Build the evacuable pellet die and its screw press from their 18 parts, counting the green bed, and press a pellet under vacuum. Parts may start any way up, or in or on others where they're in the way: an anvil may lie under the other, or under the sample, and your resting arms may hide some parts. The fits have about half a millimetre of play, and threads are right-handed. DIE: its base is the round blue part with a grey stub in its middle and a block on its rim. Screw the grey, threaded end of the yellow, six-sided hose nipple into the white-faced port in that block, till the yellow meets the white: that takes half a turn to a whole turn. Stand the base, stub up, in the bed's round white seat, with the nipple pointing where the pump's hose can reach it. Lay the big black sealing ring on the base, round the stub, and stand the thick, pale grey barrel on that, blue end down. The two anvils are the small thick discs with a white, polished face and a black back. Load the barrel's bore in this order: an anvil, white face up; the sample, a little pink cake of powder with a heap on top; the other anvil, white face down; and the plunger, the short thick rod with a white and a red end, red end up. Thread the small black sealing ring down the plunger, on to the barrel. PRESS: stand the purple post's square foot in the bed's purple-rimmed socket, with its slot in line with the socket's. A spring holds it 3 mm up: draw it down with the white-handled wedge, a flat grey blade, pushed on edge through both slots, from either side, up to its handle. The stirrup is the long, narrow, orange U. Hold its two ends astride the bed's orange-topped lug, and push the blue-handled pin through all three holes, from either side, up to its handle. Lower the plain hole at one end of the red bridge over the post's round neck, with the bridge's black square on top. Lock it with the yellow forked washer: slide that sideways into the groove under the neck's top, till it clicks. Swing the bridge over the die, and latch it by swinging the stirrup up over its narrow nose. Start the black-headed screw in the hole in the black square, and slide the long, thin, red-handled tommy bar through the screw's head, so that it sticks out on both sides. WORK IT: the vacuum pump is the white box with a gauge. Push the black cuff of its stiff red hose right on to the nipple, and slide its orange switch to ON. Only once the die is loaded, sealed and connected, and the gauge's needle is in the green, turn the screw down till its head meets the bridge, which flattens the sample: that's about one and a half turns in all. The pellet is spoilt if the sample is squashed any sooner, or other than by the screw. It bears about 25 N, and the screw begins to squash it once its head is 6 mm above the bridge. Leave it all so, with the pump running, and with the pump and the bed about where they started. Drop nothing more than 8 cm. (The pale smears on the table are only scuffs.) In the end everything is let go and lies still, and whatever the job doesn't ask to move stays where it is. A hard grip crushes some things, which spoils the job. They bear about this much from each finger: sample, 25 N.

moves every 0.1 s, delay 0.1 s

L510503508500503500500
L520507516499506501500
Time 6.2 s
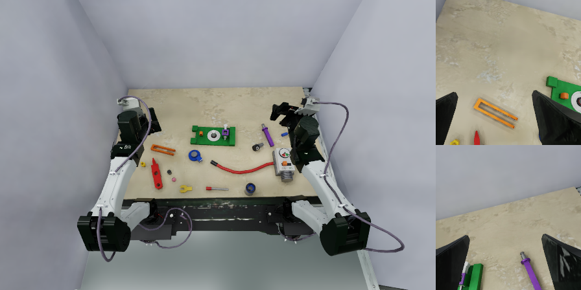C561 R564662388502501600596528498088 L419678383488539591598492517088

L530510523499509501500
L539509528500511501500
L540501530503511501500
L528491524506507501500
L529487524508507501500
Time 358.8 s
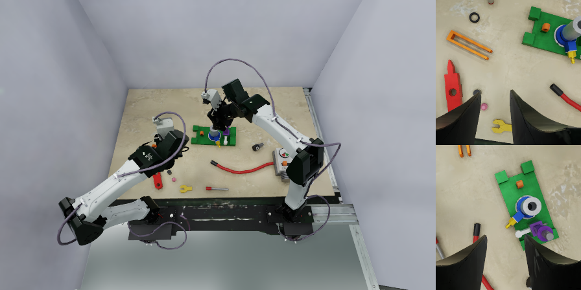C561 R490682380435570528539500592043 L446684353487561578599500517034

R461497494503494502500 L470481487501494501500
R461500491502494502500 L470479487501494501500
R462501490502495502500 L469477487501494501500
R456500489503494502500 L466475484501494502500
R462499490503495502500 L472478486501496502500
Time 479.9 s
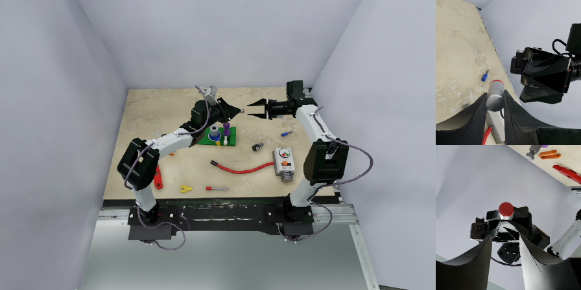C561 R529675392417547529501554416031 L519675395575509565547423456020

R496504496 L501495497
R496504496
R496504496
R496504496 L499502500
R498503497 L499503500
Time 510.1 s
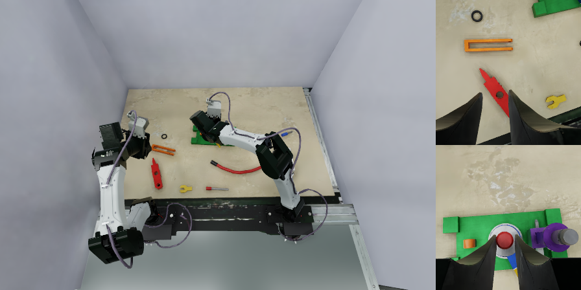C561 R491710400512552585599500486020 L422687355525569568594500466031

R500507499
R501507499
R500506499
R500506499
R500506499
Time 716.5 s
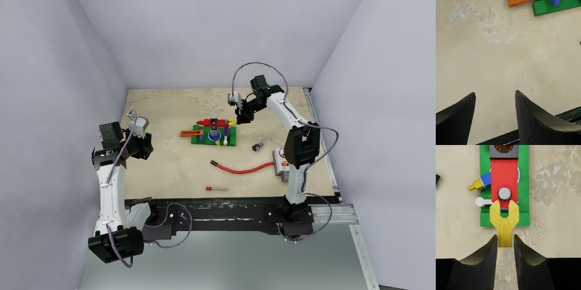C561 R517701396429570506508500600017 L422687355525569568594500466047

R502502500
R502502500
R498502501500500499490
R493502501501499499490
R489502502
R488502502501499500490
R491501503
R491501503
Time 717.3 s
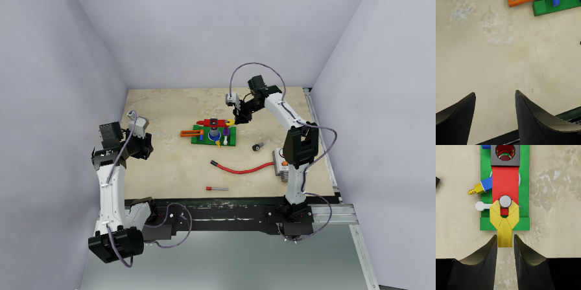C561 R515702396429570506506499600017 L422687355525569568594500466047

R489501503501499500490
R488501503
R489501502
R490501502501499500490
R490501502
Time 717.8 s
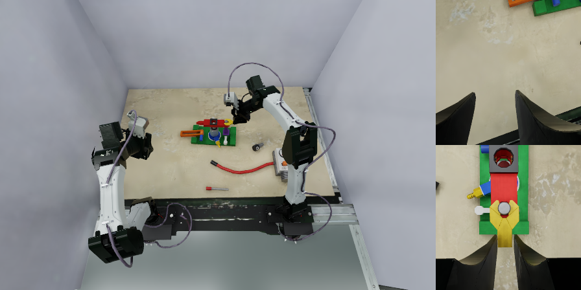C561 R513702396429570506506498600017 L422687355525569568594500466047

R491501502
R491501502
R492501502
R494501501
R495501501
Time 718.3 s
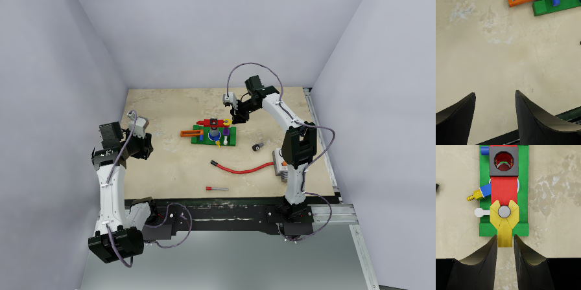C561 R512702397428570506506498600017 L422687355525569568594500466047

R495501501
R495501501
R495501501
R495501501
R495501501
R496501501
R497501501
R498501501
R498500501
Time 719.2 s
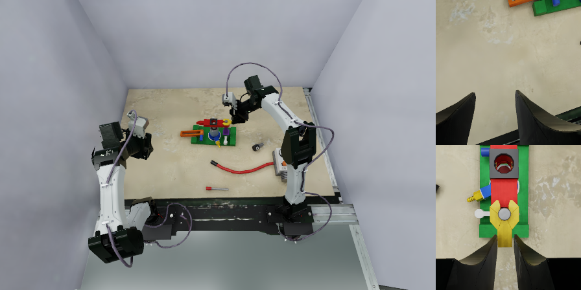C561 R511702397429570506506498600017 L422687355525569568594500466047

R498500501
R498500501
R498500501
R498500501
R498500501
R498500501
R498500501
R499500501501500500527
R500500500500500500527
R500499500500500500523
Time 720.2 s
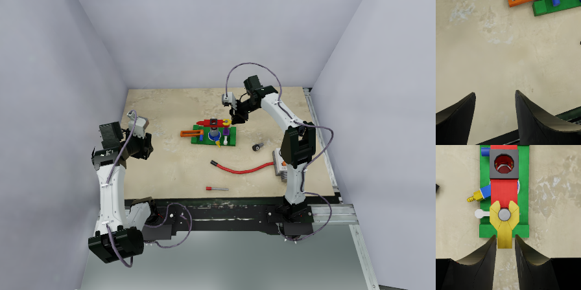C561 R510704396429570504505499600042 L422687355525569568594500466047

R505493502
R509488504503502501500
R510486504503502501500
R510487504503502501500
R509486504503502501500
R509486504503503501500
R510487504503503501500
R510487504503502501500
R509486504503502502500
R509486504503502502500
R509486504503502502500
R509486504503502501500
R509474504505503503500 L502500506498505501500
R510462504508503504500 L504499512497511502500
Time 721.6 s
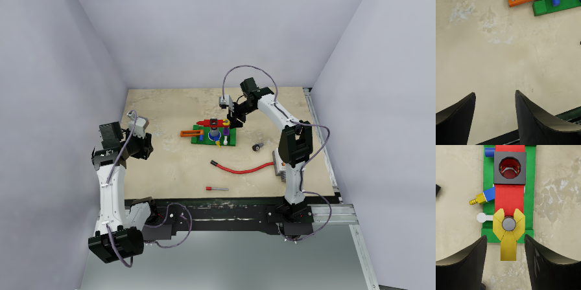C561 R508705396430571502504500600044 L422687355525570567594500466047

R520452502509507504500 L507499518496517503500
R530442500510511504500 L510497521497522504500
R534439499510512504500 L513496516499522503500
R544443495508516503500 L515496515500522502500
R551454493505518502500 L515498515500522501500
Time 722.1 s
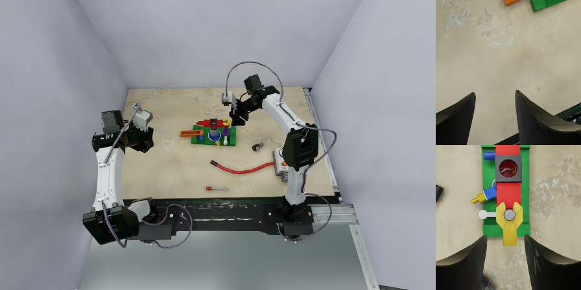C561 R513694395428569511510494599044 L422688363532575558587501451047

R556466489502520500500 L516498517499523500500
R557469487502521500500 L517501519499524499500
R556469484502522500500 L519502519499524499500
R552469482503521500500 L519503517500524498500
R551470481503522500500 L521504518501524498507
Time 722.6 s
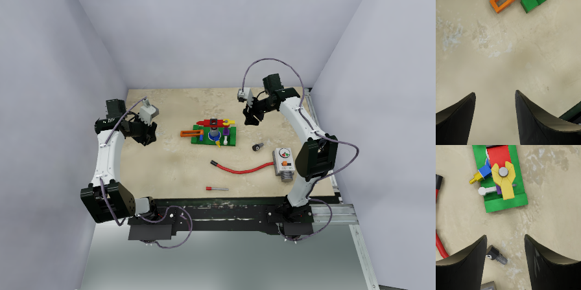C561 R530689390433571524531497595044 L425690372542577547574501432047

R551473479503523500500 L521505519501525497507
R548477480503522500500 L521505517501523496505
R548480477503522500500 L522507518501524495500
R547481476503523501500 L523509519501525495500
R542485476503521501500 L523508516501523494500
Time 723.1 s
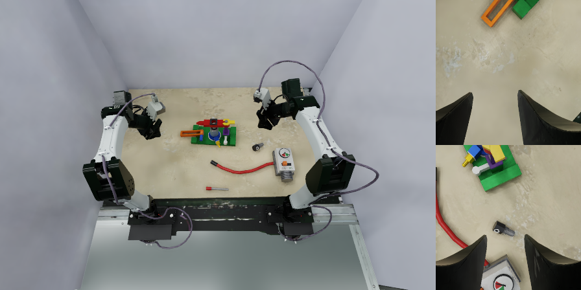C561 R544685382441572537552498585044 L428695381552577536556500417053

R542486474503522501500 L525512518501524493500
R542488473504523501500 L527514517501525492500
R537490476503521500500 L525511515502522492500
R538492474504522500500 L528515515502523491500
R537494472504523501500 L530518515502524490500
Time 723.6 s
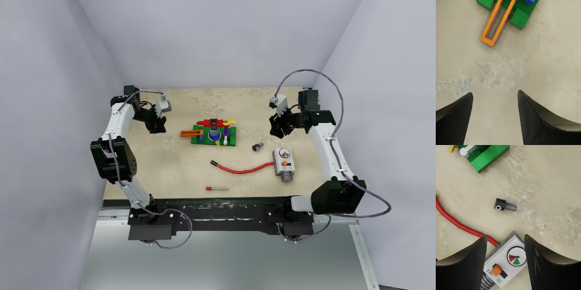C561 R556683373451572550570498571044 L433703391562575523535500406053

R533498474503521501500 L528514513502521490500
R531497476503521501500 L530519513502521489500
R526497479504519500500 L531521510502521488500
R523501481503517500500 L529516510503520488500
R524501481503517500500 L530520509502519487500
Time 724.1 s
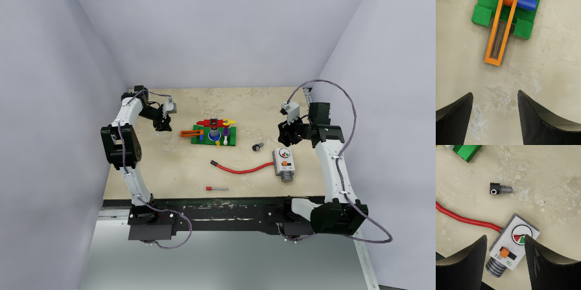C561 R564686363461572558583500556044 L440713400570571510512502401053

R522499484504516500500 L529519505501517487500
R519499488504513500500 L525512501501514488500
R517499489504512500500 L523511498500511490500
R515498491504511500500 L520509495499509491500
R514498492504510500500 L518505495499506492500
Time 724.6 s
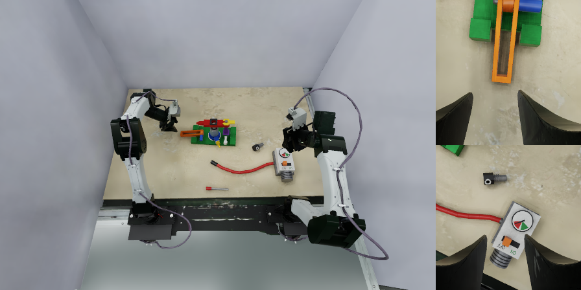C561 R568687359468572561589501546044 L444722403575566502498505400053

R513497492505509499500 L516506494498505492500
R513497493505508499500 L514506493498504493500
R512497494505508499500 L513506493498503493500
R512497495504508499500 L513508493497503494500
R512497495504507499500 L512509492496502494500
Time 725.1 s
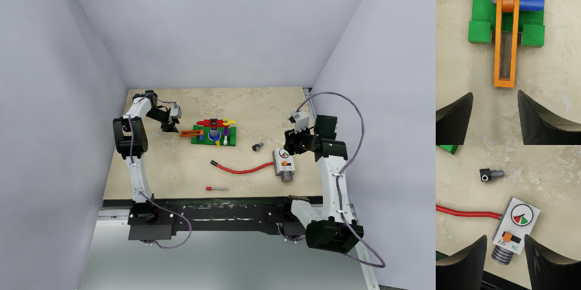C561 R570688356470572563591501541044 L445724404576565501496507400053

R511497496504507499500 L512509490495502494500
R511497496505507499500 L512508490495502494500
R510497495505506499500 L513507489495502494500
R510496496505506499500 L513507489495502494500
R510495498505505499500 L512507488495502494500
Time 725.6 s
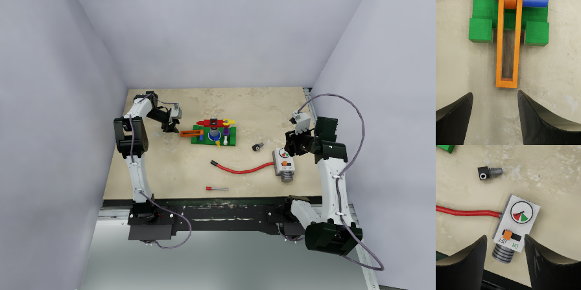C561 R570689355472572564592501539044 L445726405576565501495507400053

R509496499504505499500 L512506488495502494500
R509496499504505499500 L512505488495502494500
R508496499504504499500 L513504488495502494500
R508496499504504499500 L512503488495502494500
R508496499504504499500 L512503488495502494500
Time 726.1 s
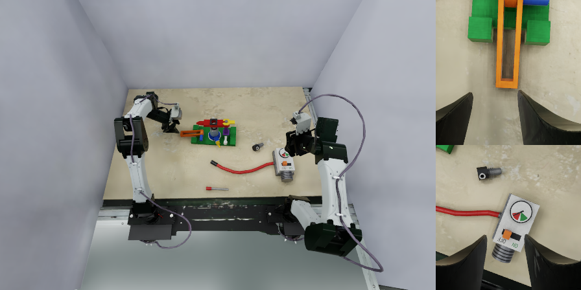C561 R571688355472572564592501538044 L445727405576565501495507400053

R508496499504504499500 L512503488495502494500
R508496499504504499500 L512503488495502494500
R507496499504504499500 L512503488495502494500
R505496499503503499500 L513503488495502494500
R503498500 L512503488495502494500
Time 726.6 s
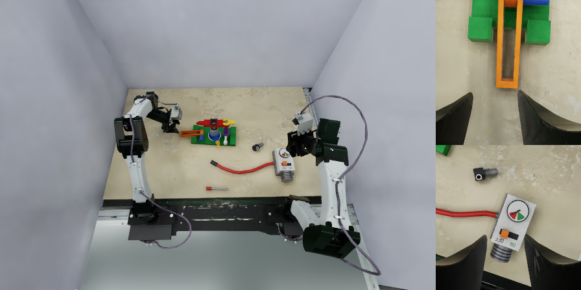C561 R572688355475570567593500536044 L445727405576565501495507400053

L512503487495502494500
L512503487494502494500
L513503487494502494500
L512502488495502494500
L512501488495502494500
L512501488495502494500
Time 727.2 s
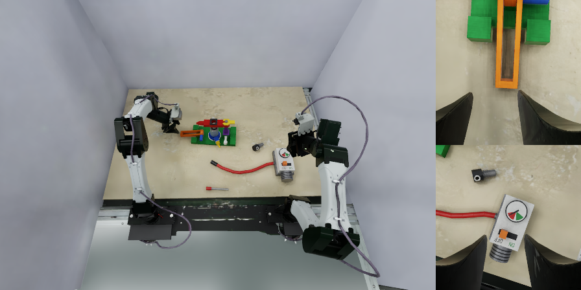C561 R573688355476570567594499535044 L445728405576565501495507400053

L512501488495502494500
L512501488495501494500
L512501488495501494500
L511501488495501494500
L510500491496501495500
L509499492496501495500
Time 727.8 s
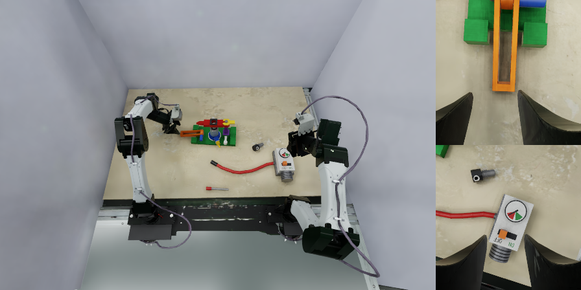C561 R573688355476570567594499534044 L446728404577564500495506400053

L508500492496501496500
L508500492496501496500
L508505492495501496500
L508508492495501496500
L508510492495501497500
L507509493495501497500
L507509493495501497500
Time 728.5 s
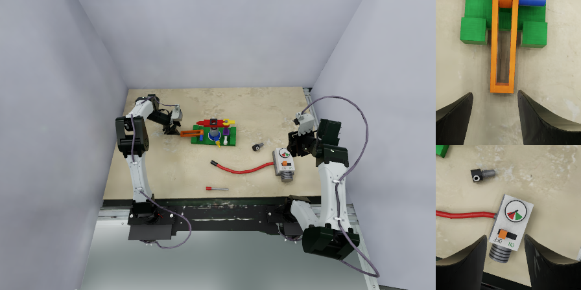C561 R573688355476570568594499534044 L446730404577563498495504400053

L507507493496501497500
L507506494496501497500
L507505495497501497500
L507505495497501497500
L507505495497501497500
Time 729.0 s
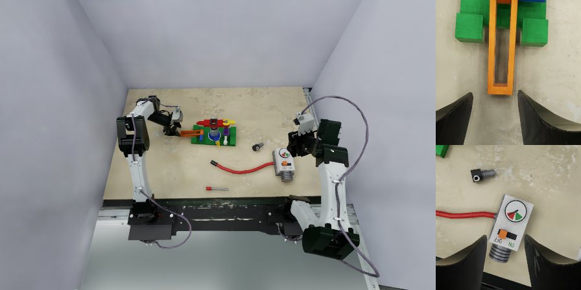C561 R573688355476570568594499534044 L446733403577563497495502400053

L507503495497501497500
L507501495497501497500
L507500495497501497500
L507500495498501497500
L507499496498501497500
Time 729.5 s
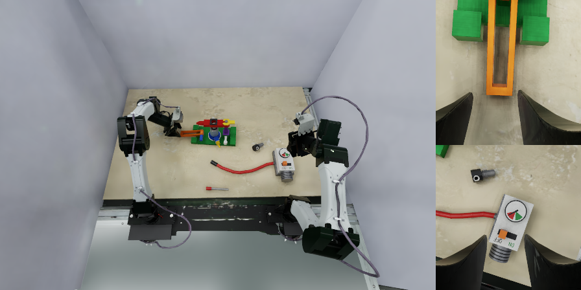C561 R573688355476570568594499534044 L446734403577563497495501400053

L507498496498501497500
L507498495498501497500
L507498495498501497500
L507498495498501497500
L507498495498501497500
L507499495498501497500
L506498496498501497500
L505499496498501498500
L503499496
L503499496
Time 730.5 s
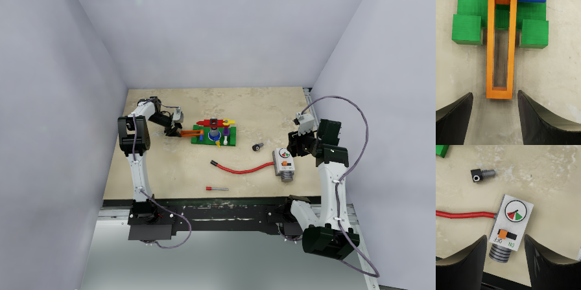C561 R573688355476570568594499534044 L447734403578562496494501400053

L503499496
L503499496
L502499496
L502499496
L502499496
L502499496
L502499496497500498500
L502499496
L502499498
L501498500
L501497501
L501498501
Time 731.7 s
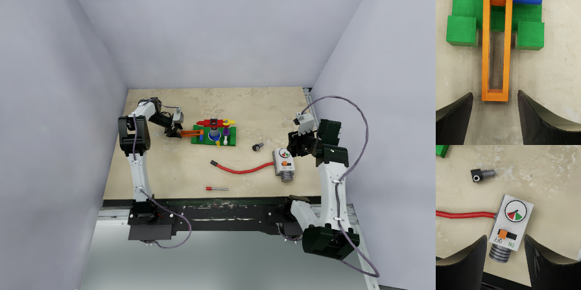C561 R573688355476570568594499534044 L448735401579561494494499400053

L501497501
L500497501
L500498501
L500498501
L501497501
L500497501
L500499501
L500501501
L500502502
L500503502
L500502502
L500500502
L500499503
L500499503
L500499503
L500499503
L500499503
L500499503
L500499503
L500499502
L500499502
L500499502
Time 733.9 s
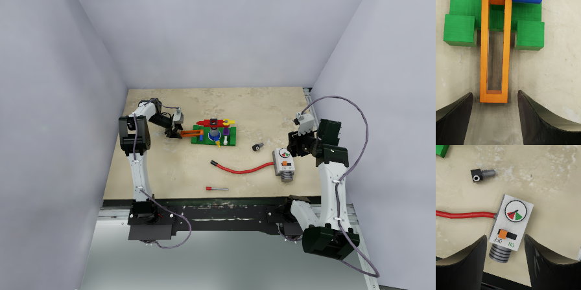C561 R573688355476570568594499534044 L448735401579561494494498400053

hold
hold
L500499501501501500495
L500499501501501500495
L500499501501501500490
L500500500500500500490
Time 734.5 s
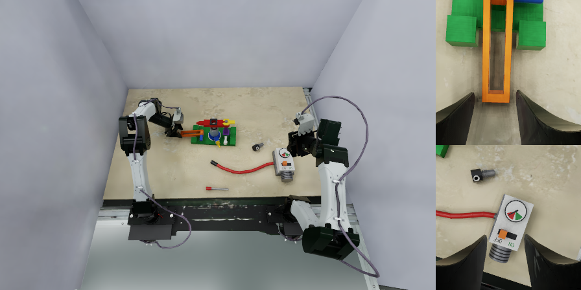C561 R573688355476570568594499534044 L448735402579561494493500400047

L500500499500500500490
L500500499500500500490
L500500499500500500490
L500500499500500500490
L500500499499500500490
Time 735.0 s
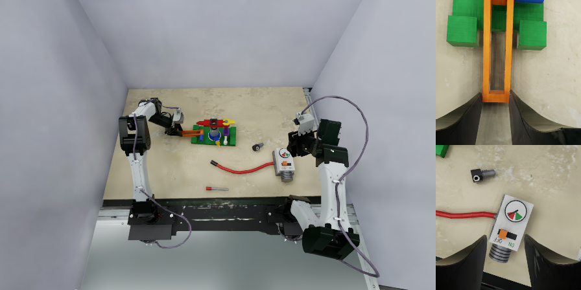C561 R573688355476570568594499534044 L448735402579561494493500400030

L500500499499500500490
L500500499499500500495
L500500499499500500495
L500500499499500500495
L500500499499500500505
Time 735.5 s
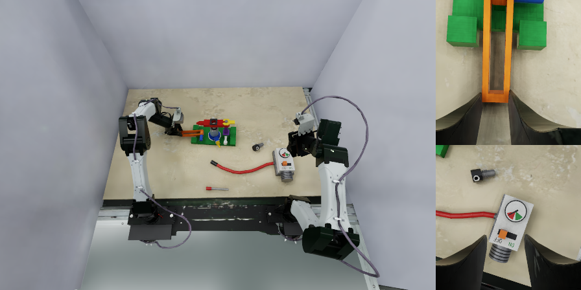C561 R573688355476570568594499534044 L448735402579561494493500400030

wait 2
L498494499500500501500
L496489500
L496483500500499503500
L495479501500499503500
L496476501501499504500
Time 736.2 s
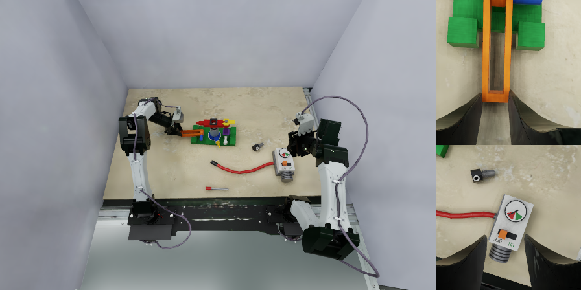C561 R573688355476570568594499534044 L448734402579561493493498400030

L497472501502499504500
L498469501502499505500
L500465501502499505500
L501461501503499505500
L503459500503499505500
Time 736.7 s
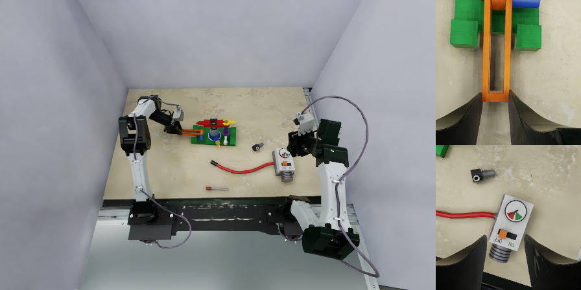C561 R573688355476570568594499534044 L448731402577563492492497400030

L505457500504498505500
L507456499504499505500
L509456499504499504500
L511456499504499503500
L513458499503498503500
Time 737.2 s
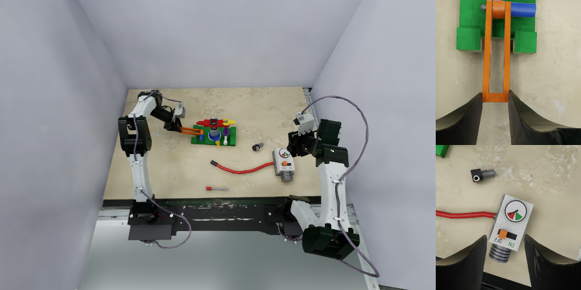C561 R573688355476570568594499534044 L449724402573567492492497400030

L515458498503498502500
L517459498504499502500
L520458498504499501500
L522459498504499501500
L524460497503499501500
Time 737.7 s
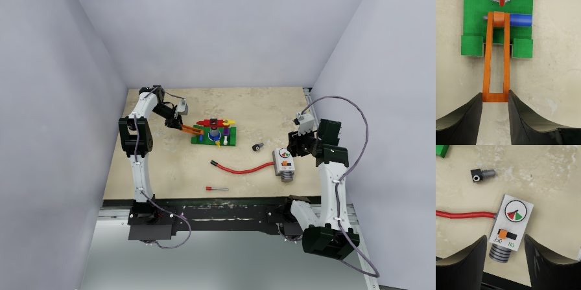C561 R573688355476570568594499534044 L451719402570571492493496400030

L526462497503499500500
L527464497503499500500
L529466497503499500500
L531467497503499499500
L533469496503499499500
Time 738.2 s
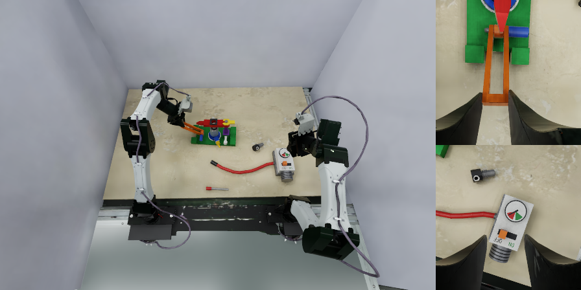C561 R573688355476570568594499534044 L455713402566575493493497400030

L534471496503499498500
L535474496503499498500
L535477497503499499500
L535481497
L534483497503500500500
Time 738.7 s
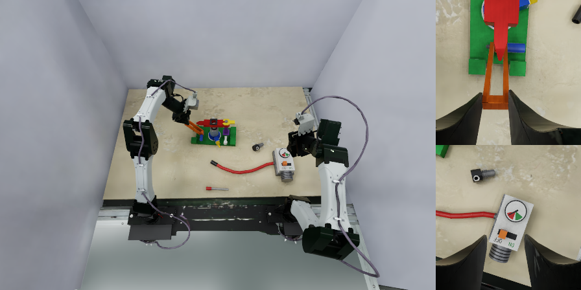C561 R573688355476570568594499534044 L463707401565576494494497400030

L533487496
L532489497502500501500
L530492497
L529495497501499502500
L525498498501498503500
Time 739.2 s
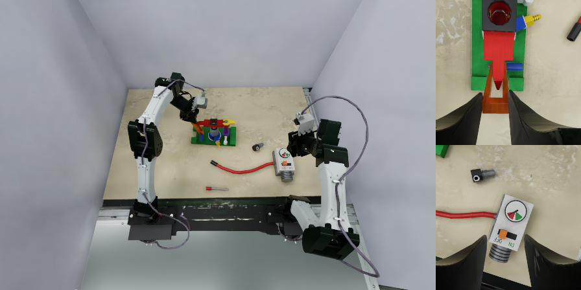C561 R573688355476570568594499534044 L473703400564576494492499400030

L520500500500498503500
L514501501500497503500
L511502502500497503500
L510503502500497503500
L508503502500498503500
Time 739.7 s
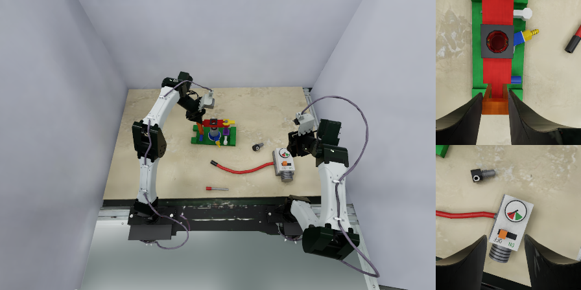C561 R573688355476570568594499534044 L478703400563577495492499400030

L508503501500498503500
L508503501500498503500
L507504501501498503500
L507503502501498503500
L506504501500498503500
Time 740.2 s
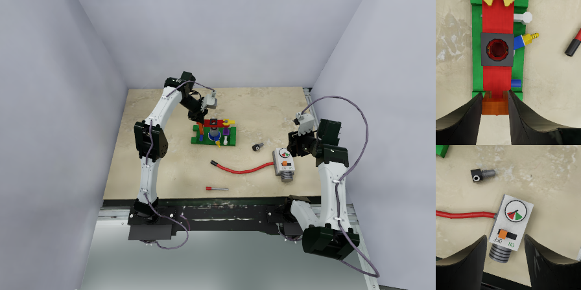C561 R573688355476570568594499534044 L480703400562578494492499400030

L504504501500498503500
L503503501500497502500
L502503502500498502500
L501503502500497502500
L501503501500498502500
L501503502500498502500
L501503501500498502500
L501503501500498502500
L501503502500498502500
L501503502500498502500
L501503502500498502500
L501503502500498502500
L500502502500499501524
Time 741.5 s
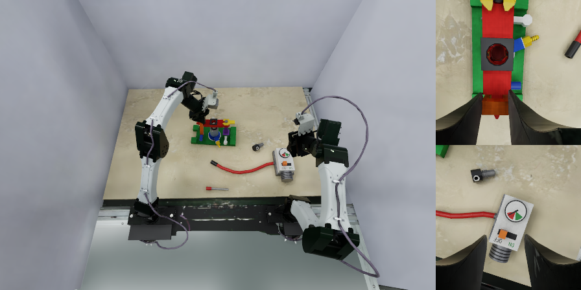C561 R573688355476570568594499534044 L481703400562578495492499400030

L499500501500499501524
L499500501500500500519
L498497501
L499496502
L499497503
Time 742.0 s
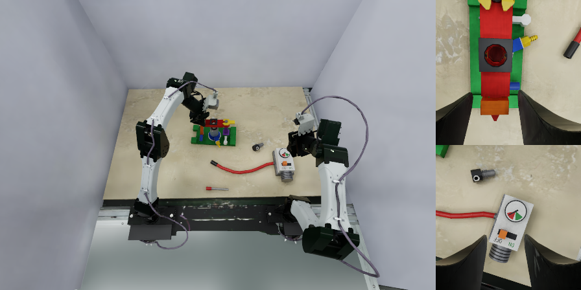C561 R573688355476570568594499534044 L481704399562578493492497400053

L499497503
L499497503
L499497503
L499497503
L499497503
L499497503
L499497503
L499497503
L499497503
R498503503499495496500 L491488503503497501500
R497506507497490492500 L483478504504495502500
R496510512496484487500 L472474503503488500500
R495512515495480484500 L463470501503483497500
R495511517496478481500 L458476498501477494500
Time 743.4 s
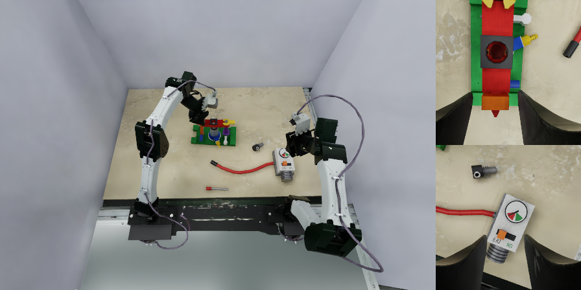C561 R571692357473575561589495545044 L477703399562578495497496400053

R496508518497477480500 L461479499501475491500
R495505517498476480500 L469485501501474488500
R495506517498476480500 L475490504500474487500
R494509516497476480500 L476493504500474487500
R493510514497475481500 L476492505500474486500
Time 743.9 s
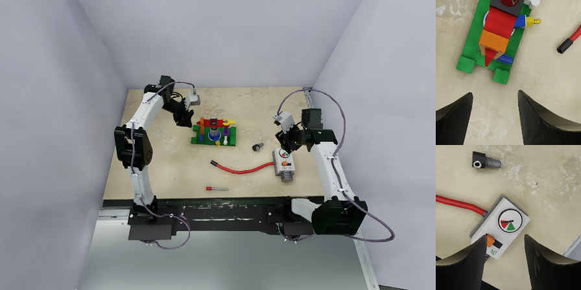C561 R568697363474583548571483568044 L462702396568573510528488405053

R492509514497475481509 L476490505501474486500
R491509514497475481509 L473488505501474486500
R490510514497474482507 L474488505501474486500
R489511514497474482500 L474489504501475486500
R489511513497474482500 L474491504500475486500
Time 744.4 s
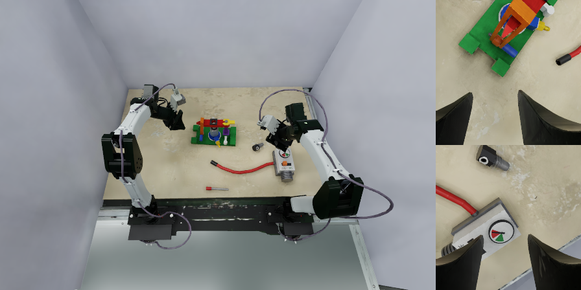C561 R563703368477590536543476587052 L451704394571565528554476419053

R488511512497474482500 L473491504500474487500
R486510512497473483500 L473491504500474487500
R486511511497473483500 L472491503501474487500
R485512510497473483500 L474490504501476488500
R484512509496473483500 L475491504502477489500
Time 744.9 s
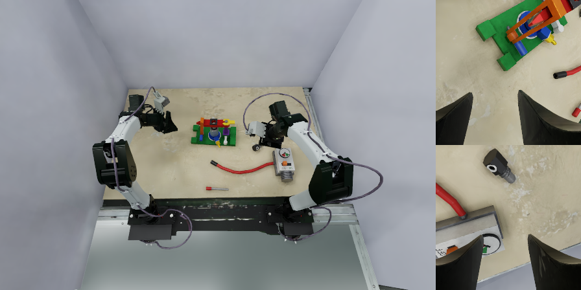C561 R557710372484595526510475596052 L441706392568558545571462441053

R484512508496473484500 L479490505502481491500
R483512508496472484500 L482491504502483492500
R483513507496472484500 L485490504503487494500
R482514506495472484500 L487490503504489495500
R483514505495473485500 L489491502504491497500
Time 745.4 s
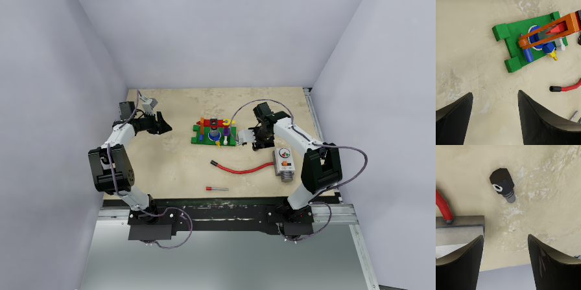C561 R549716376491598518475480595052 L434706393564554555577452458053

R484513503496474485500 L490491502504492498500
R487514501496478487500 L492491502504493498500
R490515501497482489500 L492492502505494499500
R494511502498487492500 L493492501505495500500
R498510502498492494500 L494492501505496500500
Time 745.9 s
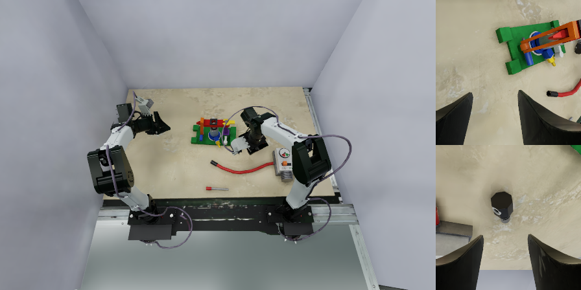C561 R544723376499599512452489587052 L433706393562552559578449463053

R499510502499494495500 L494491501505496501500
R499511501499495495500 L494492501505496501500
R500512499498496495500 L494493501505496501500
R500513497498497496500 L495493501505497501500
R501512495497497496500 L495493502505497501500
